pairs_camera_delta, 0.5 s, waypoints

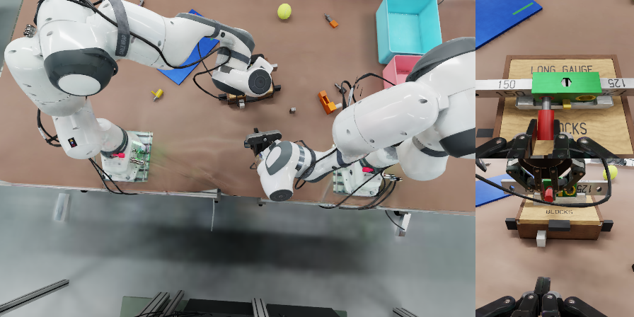R 77 -110 965, -15 -63 76, 98 -18 5, 1. L 31 -320 1006, -10 -31 95, 98 -17 5, 19. Camera 1035, 0 -22 -98

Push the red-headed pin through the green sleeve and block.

R: position x=+0 y=+0 z=+0 grip=-1 | L: position x=-3 y=-18 z=+4 rotation rx=-0.1 ry=+0.3 rz=+0.1 grip=-19
